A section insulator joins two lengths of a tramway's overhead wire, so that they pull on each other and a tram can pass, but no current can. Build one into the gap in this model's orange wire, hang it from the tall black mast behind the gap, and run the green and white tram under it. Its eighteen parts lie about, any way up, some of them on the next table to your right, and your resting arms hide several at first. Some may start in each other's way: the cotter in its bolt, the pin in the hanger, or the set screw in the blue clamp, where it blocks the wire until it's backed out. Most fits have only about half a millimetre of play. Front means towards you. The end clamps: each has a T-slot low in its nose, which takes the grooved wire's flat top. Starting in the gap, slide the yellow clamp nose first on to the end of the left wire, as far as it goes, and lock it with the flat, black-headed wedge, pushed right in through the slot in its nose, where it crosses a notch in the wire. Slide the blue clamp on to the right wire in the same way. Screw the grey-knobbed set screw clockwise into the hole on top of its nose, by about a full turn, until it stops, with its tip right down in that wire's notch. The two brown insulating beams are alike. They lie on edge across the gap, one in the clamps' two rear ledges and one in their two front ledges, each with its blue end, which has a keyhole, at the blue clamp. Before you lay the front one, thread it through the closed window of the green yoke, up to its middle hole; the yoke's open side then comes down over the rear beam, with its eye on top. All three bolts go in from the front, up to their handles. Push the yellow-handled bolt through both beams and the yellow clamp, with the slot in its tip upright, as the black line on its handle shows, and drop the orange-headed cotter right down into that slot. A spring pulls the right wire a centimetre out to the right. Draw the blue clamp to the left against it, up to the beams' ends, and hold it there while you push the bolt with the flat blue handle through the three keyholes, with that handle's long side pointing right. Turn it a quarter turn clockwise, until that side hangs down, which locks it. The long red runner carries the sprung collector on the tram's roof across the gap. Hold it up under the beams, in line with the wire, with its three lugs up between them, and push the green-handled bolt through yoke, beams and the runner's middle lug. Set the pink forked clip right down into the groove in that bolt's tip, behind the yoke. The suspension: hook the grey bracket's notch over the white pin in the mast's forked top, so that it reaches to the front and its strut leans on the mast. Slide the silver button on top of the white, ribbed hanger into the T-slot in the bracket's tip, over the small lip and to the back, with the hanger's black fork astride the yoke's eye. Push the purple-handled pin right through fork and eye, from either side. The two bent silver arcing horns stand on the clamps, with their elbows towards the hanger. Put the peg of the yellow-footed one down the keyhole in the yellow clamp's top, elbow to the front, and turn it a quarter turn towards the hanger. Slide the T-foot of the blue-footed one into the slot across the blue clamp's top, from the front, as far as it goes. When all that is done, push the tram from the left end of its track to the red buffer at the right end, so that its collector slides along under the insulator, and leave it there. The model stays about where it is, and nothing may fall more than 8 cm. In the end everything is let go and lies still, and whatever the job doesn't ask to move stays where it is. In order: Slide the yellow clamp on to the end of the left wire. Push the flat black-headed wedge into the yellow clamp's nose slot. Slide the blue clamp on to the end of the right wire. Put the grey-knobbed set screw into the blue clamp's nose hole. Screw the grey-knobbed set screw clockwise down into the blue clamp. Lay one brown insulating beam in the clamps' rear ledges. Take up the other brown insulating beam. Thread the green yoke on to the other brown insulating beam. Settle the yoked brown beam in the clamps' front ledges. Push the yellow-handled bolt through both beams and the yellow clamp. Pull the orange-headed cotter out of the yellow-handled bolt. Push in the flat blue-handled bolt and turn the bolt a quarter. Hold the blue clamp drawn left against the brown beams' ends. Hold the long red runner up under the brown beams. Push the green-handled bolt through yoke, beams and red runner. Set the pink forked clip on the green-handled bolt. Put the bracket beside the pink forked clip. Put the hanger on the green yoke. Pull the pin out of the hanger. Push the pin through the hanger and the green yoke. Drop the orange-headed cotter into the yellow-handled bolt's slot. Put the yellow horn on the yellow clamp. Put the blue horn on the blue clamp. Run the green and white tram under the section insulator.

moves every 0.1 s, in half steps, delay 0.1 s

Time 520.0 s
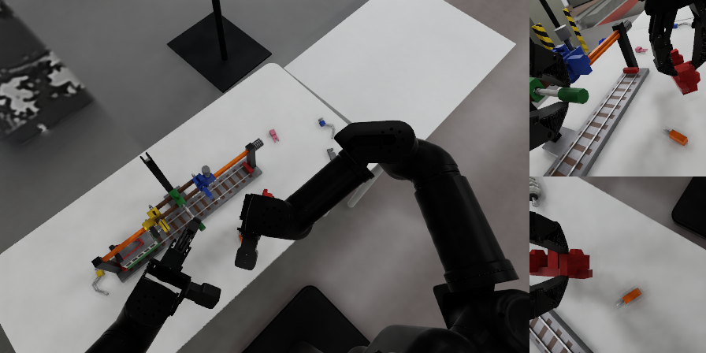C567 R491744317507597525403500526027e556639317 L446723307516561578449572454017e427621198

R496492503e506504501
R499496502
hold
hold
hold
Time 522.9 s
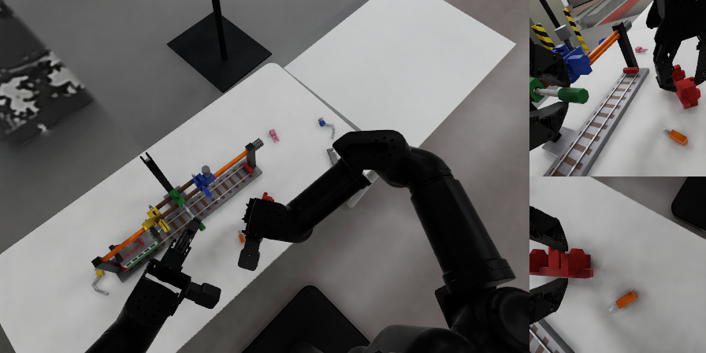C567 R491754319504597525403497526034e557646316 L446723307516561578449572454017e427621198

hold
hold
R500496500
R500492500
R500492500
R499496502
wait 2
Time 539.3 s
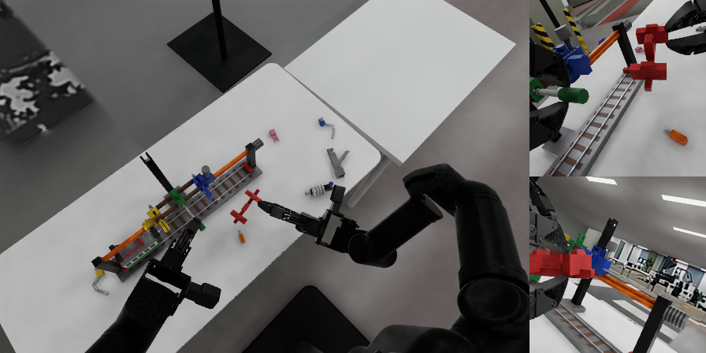C567 R488730323408493539508593537027e597671306 L446723307516561578449572454017e427621198

R445524488468518512490
R444526485468518512490
R438524480470514509490
R436522479474512506490
R458512489484506505490e486534467
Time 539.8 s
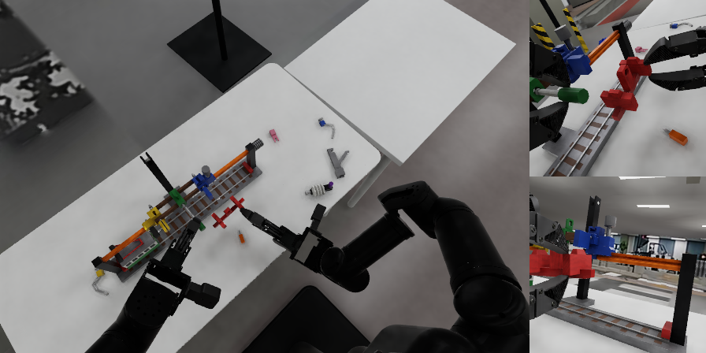C567 R474737318415499553505600509027e587682300 L446723307516561578449572454017e427621198

R455506491489504503490e486532467
R446512498490508501490
R451498494494504503490
R450492504
R441492516e462514482
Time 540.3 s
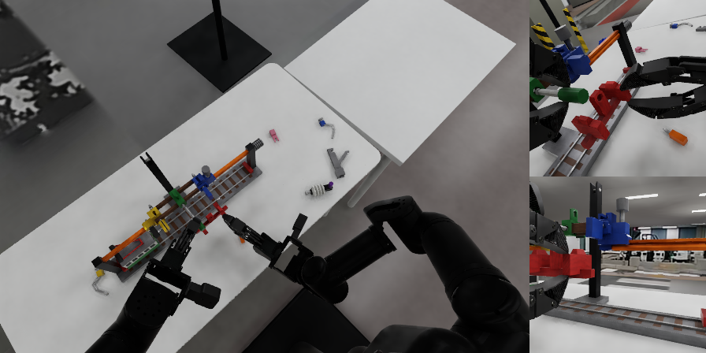C567 R462740315417503556503600499027e579689293 L446723307516561578449572454017e427621198

R450486507e473514483
R461492517
R459498525
R462486520
R471486523
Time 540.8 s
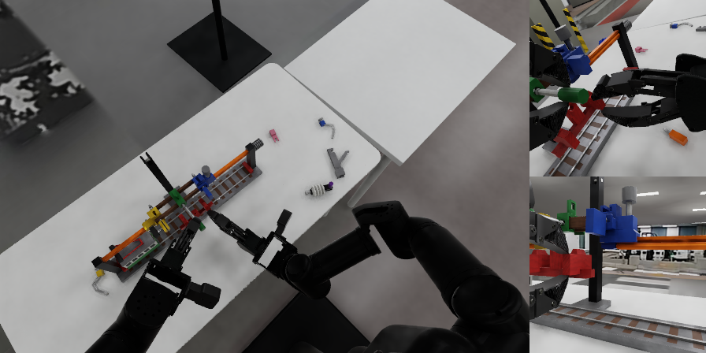C567 R450739318417503556503600499027e572690291 L446723307516561578449572454017e427621198

R473492524
R471486523
R480488519e491504495
R484490516e497504494
R490492515
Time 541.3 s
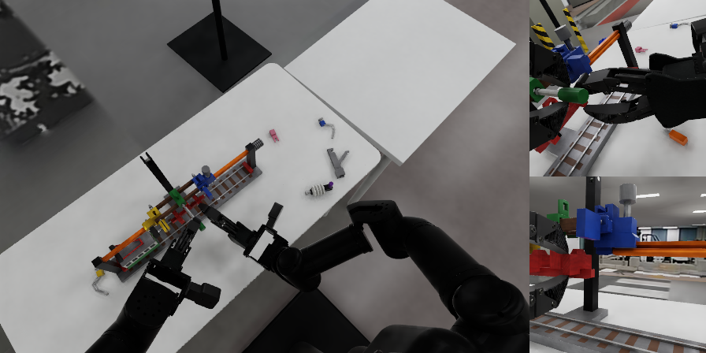C567 R445737323417503556503600500027e568690291 L446723307516561578449572454017e427621198

R489490512
R487488511
R490490510
R492488511
R492486510
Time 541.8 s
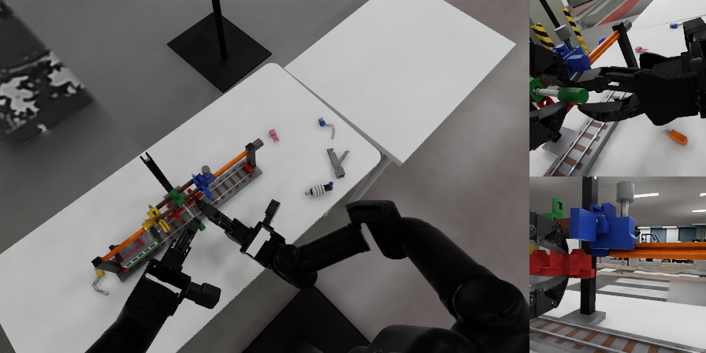C567 R443736325417503556503600499027e566690291 L446723307516561578449572454017e427621198

R493488508
R497492505
R498494504
R498494504
R498494504
R498494504
R499496502
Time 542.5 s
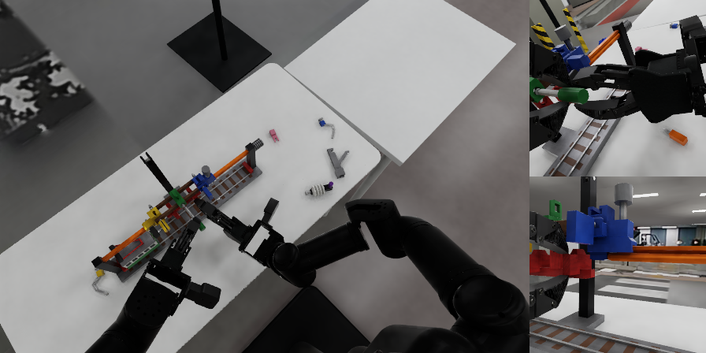C567 R442735325417503556503600499027e566689291 L446723307516561578449572454017e427621198

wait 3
R500498500
R498496499499500502490
R498492499
R499490497
R497492496
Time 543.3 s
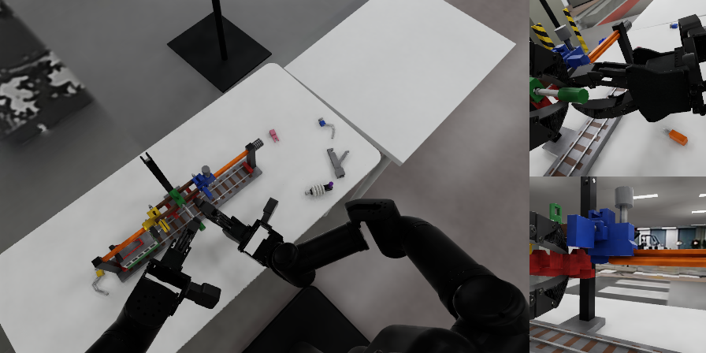C567 R441734325417502556502600499027e566689291 L446723307516561578449572454017e427621198

R500496500
hold
hold
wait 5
R501498498
hold
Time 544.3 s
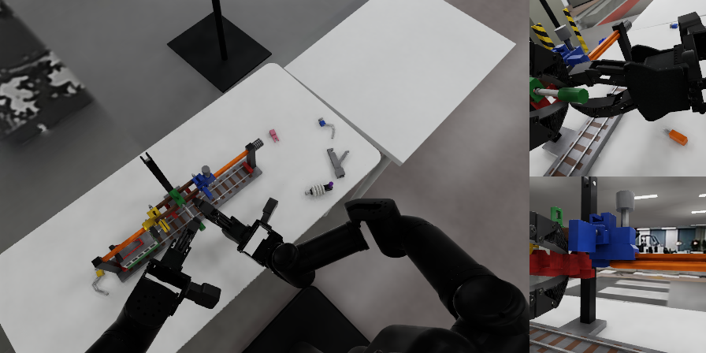C567 R441733325417502556502600499027e566689292 L446723307516561578449572454017e427621198

R501492498
R503488499
R501488498
R501492498
R500496500
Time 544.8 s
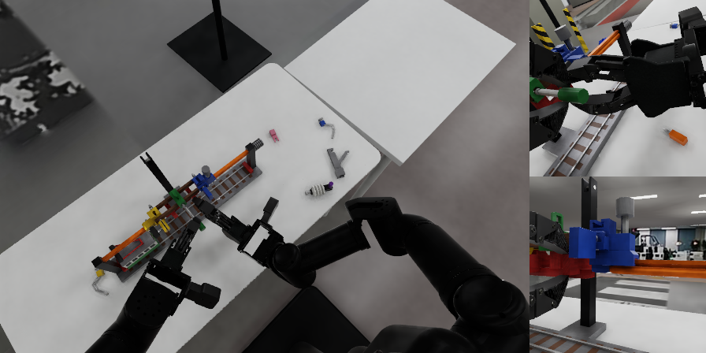C567 R441731325417502556502600499027e567688292 L446723307516561578449572454017e427621198

hold
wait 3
R498498499498498499490
R498496499
R500492500
R501492498
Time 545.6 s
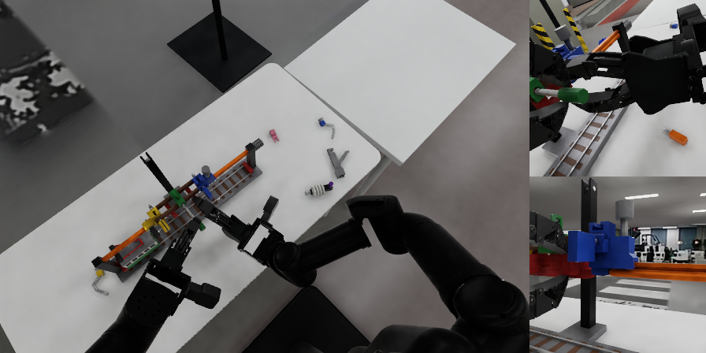C567 R441730325417503556502600498027e567688293 L446723307516561578449572454017e427621198

R501494498
R501496498
hold
hold
hold
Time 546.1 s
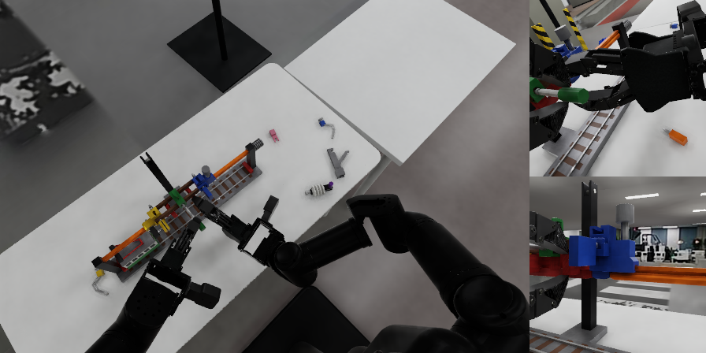C567 R441729325417503556502600498027e568688294 L446723307516561578449572454017e427621198

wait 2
L499498502500502500490
L498498504
L494498506
L494498506
L495498504
hold
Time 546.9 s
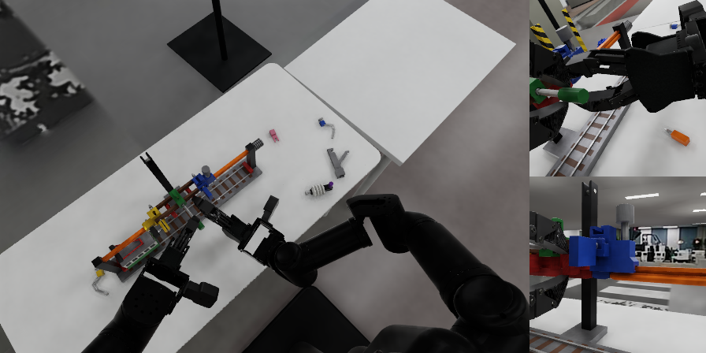C567 R441729325417503556502600498027e568687294 L445723308517561578448572454017e427621198

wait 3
L501502503
L502502501501500503490
L499502502501506503490
L496502500502510501490
L492498502497508496490
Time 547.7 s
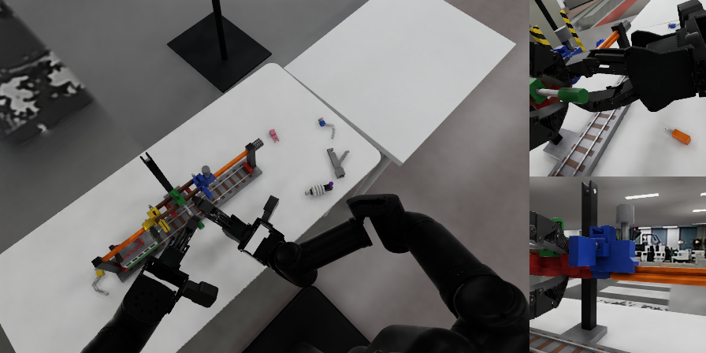C567 R442729325417503556502600498027e568687294 L445723308518561577446572456017e428620199

L492496502492504493490
L494494506491498495490
L495494509493492496490
L498498508498490499490
L498500508503488504490
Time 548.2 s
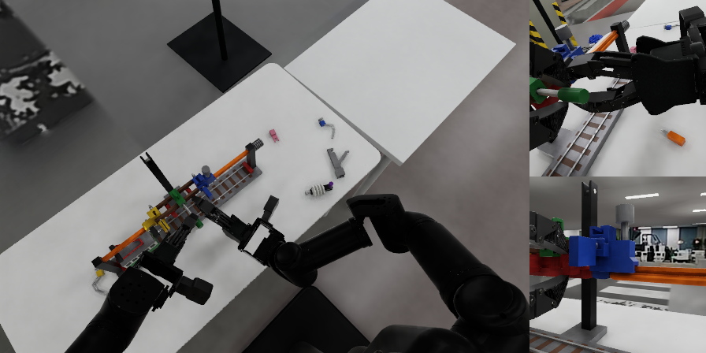C567 R442729325417503556502600498027e568687294 L445722309521564574450572452017e428620199

L499504506508492507490
L497506505509498509490
L495504502508506507490
L493504501506510506490
L488500500500510500490
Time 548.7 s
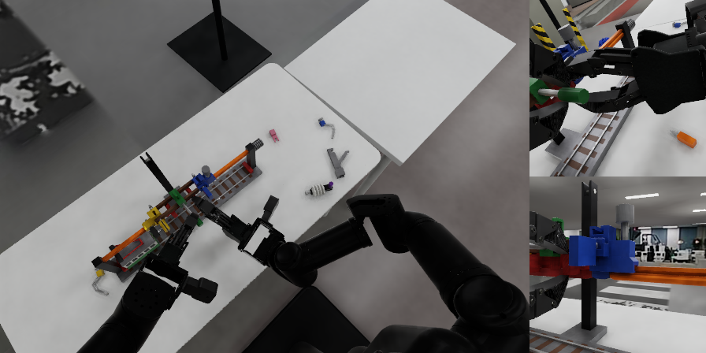C567 R442729325417503556502600498027e568687294 L444723310517561578447572455017e428621200

L490496501496510495490
L491492504494504494490
L492492507491498495490
L496496507496492498490
L499498506501490503490
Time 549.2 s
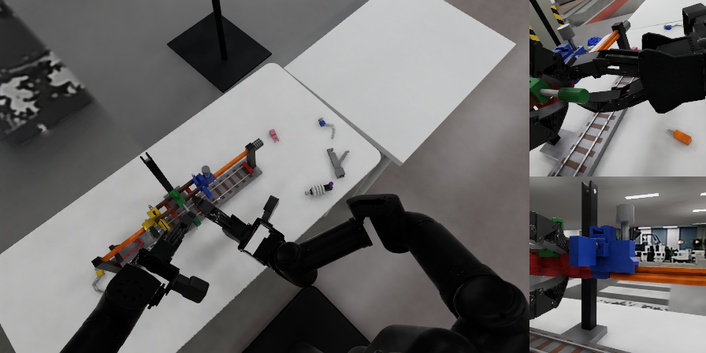C567 R441729325417503556502600498027e568687294 L443723310522563574449572454017e429621201

L501500503503494504490
L500500500505500503490
hold
hold
hold
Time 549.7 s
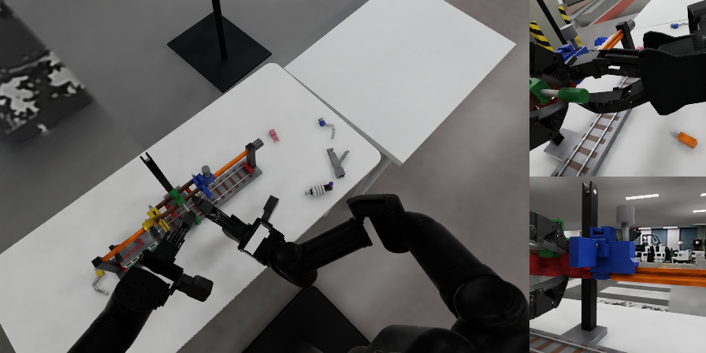C567 R441729325417503556502600498027e568687294 L443723311519562576449572454017e428621200

hold
L500502500
L503504499
L498506499502504501490
L496504500504510502490
L492500502497508496490
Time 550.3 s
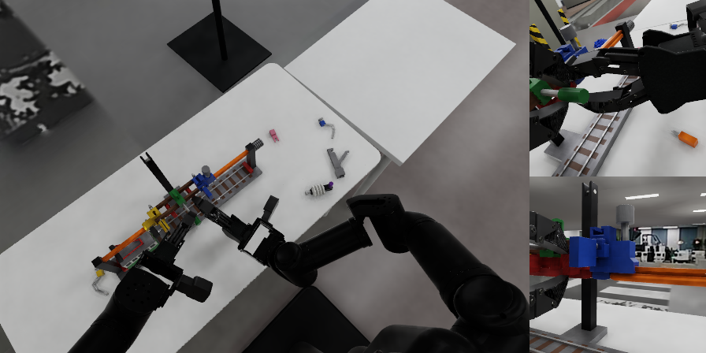C567 R441729325417503556502600498027e568687294 L443723311520561577447573456017e428621201

L491498504492504493490
L493496508491498495490
L494496511493492496490
L501500507498492499490
L503502504504494505490
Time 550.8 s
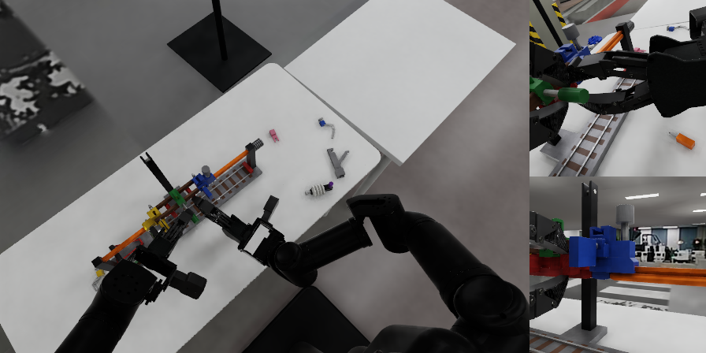C567 R441729325417503556502600498027e568687294 L442722312523563574451573453017e429621202

L502504501504498505490
L501504498501502503490
hold
hold
hold
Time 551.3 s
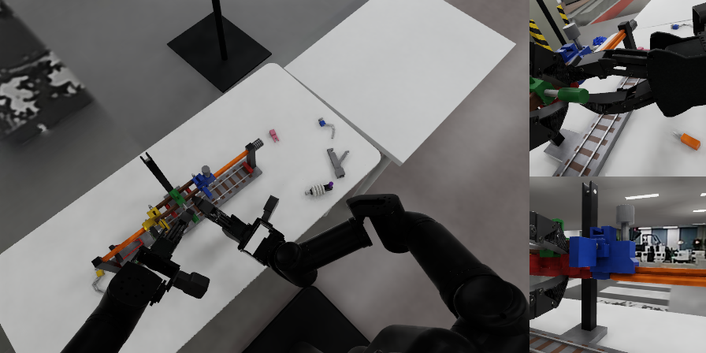C567 R441729325417503556502600498027e568687294 L442723312520562576449573453017e429621202

hold
R500500500500500500514
R500500500500500500511
R500500500500500500509
hold
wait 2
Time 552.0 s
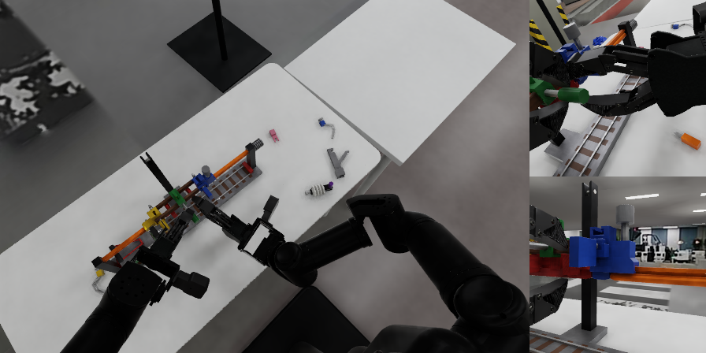C567 R441729325417503556502600498036e568687294 L442723312520562576449573454017e429621202

hold
R507498495
R514498492
R519500486
R519502486
R517502486
R515500490
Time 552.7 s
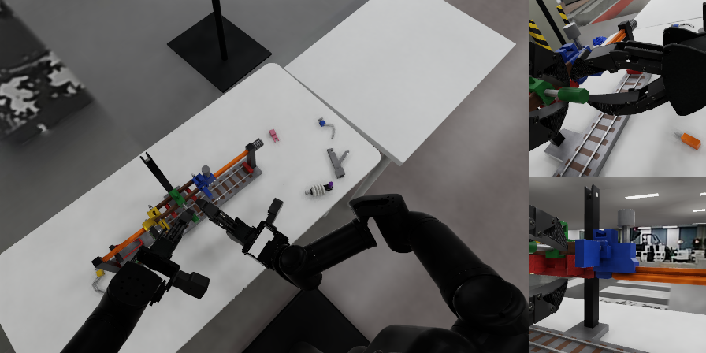C567 R445729322417503556502600498036e570688294 L442723312520562576449573454017e429621202

R512500491
R512500491
R514500492
R514500492
R508500493
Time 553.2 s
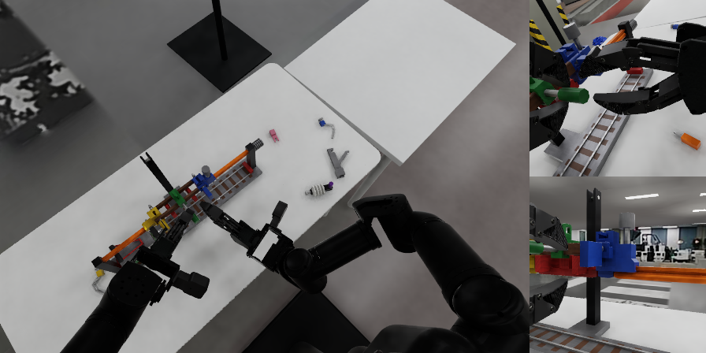C567 R448728320417503556502600498036e573688294 L442723312520562576449573454017e429621202

R504500497
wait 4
L501502498
L503504499499500497490
L503502499499500497514
L503502499501498498511
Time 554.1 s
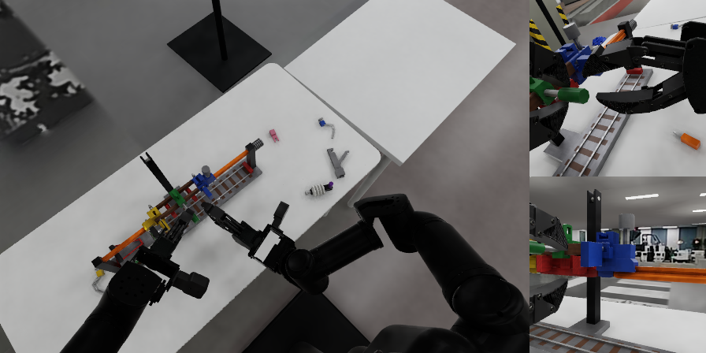C567 R449728320417503556502600498036e574688294 L442723312520562575449573454017e429621202

L503502499500498500509
L500502500
L496500503
hold
hold
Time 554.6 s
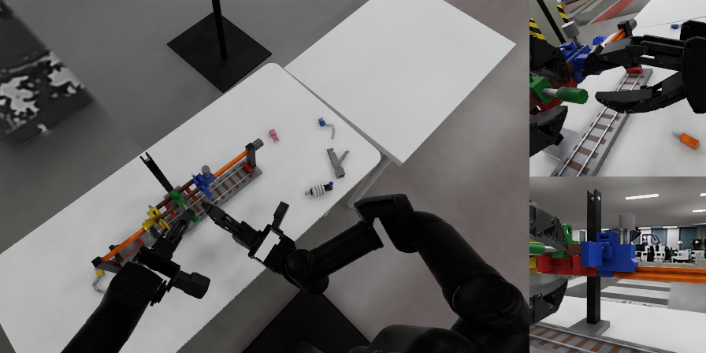C567 R449728320417503556502600498036e574688294 L442723312520562575450573453026e429622202

L499494493
L496490486
L490478476
L487472470
L489476474
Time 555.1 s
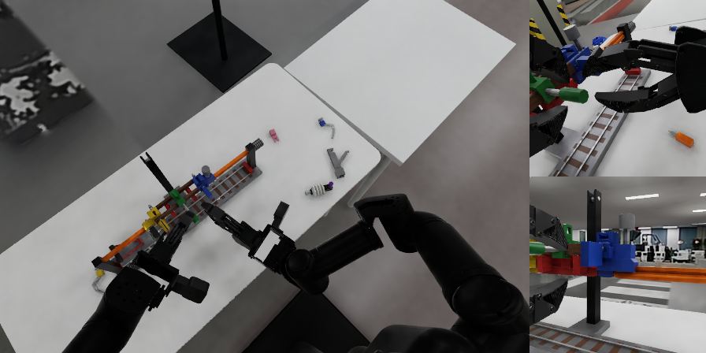C567 R449728320417503556502600498036e574688294 L442721309521562575450573453026e428620199

L492482482
L494490490
L496496495
L496498498
L496498500
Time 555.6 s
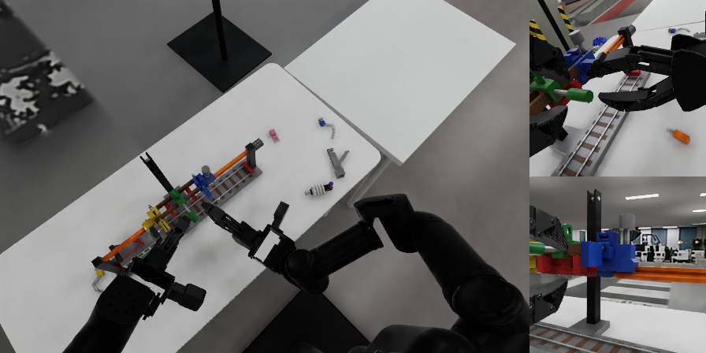C567 R449728320417503556502600498036e574688294 L441718306521562575450573453026e427617195

L496498500
L496498500
L496498500
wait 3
R502496488500500500464 L498500495500498496500
R505494478500500500464 L496498491499494493500
R512490454500498500471 L496494482499488486500
